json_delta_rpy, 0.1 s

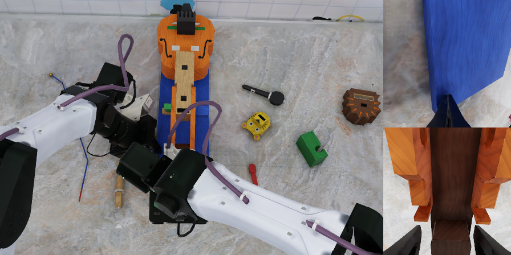R 229 16 75, 16 2 -99, 2 -100 -1, 48. L 375 67 23, 0 -59 -81, -1 -81 59, 0. Camera 1 8 841, 47 -2 -88, 1 -100 2

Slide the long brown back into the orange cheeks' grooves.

{"right": {"position": {"x": 2.8, "y": 1.8, "z": 12.2}, "rotation": {"roll": 0.6, "pitch": -2.1, "yaw": -1.1}, "grip": 0.53}}
